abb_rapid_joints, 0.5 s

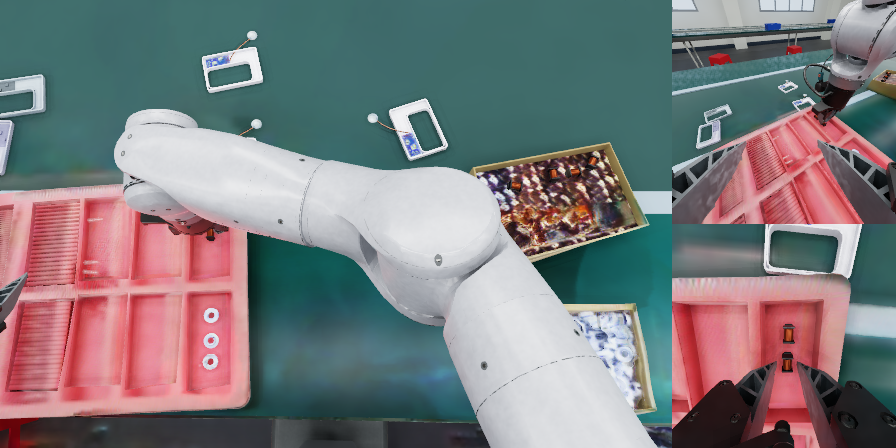R joints -23 -106 -11 -50 157 24 -71, 361 178 30, 0 0 -100, 9 -100 0, 22. L joints 12 41 25 -121 -61 -4 -27, 262 386 196, 75 -35 -56, -41 -91 1, 83. Camera 119 -15 831, 30 0 -95, 1 -100 0
T_ROB_R: MoveAbsJ [-23.3,-106.4,-10.8,-49.5,157.2,23.9,-71.1], vmax, fine, tool0;
T_ROB_R: g_MoveTo 22.4;
T_ROB_L: MoveAbsJ [11.9,41.3,25.5,-121.1,-60.6,-3.8,-27.4], vmax, fine, tool0;
T_ROB_L: g_MoveTo 82.6;

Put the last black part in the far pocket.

T_ROB_R: MoveAbsJ [-20.0,-103.9,-8.3,-55.5,160.2,21.6,-75.5], vmax, fine, tool0;
T_ROB_R: g_MoveTo 23.8;
